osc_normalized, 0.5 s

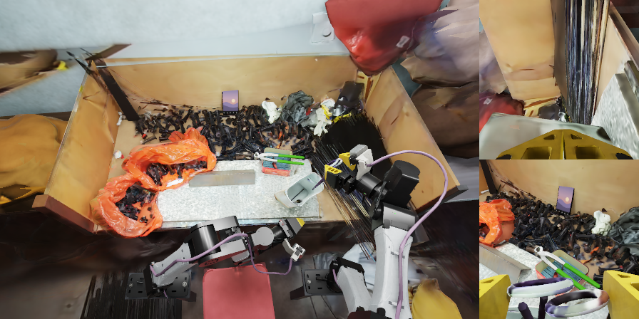R 289 -261 308, 79 56 -26, 58 -81 0, 58. L 186 -195 64, 44 -90 -6, -2 6 -100, 0. Camera -88 29 972, 51 -1 -86, -2 -100 0

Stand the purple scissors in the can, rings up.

[0.011, -0.006, -0.044, 0.018, -0.005, -0.016, 0.64, 0.000, 0.000, 0.000, 0.000, 0.000, 0.000, 1.00]
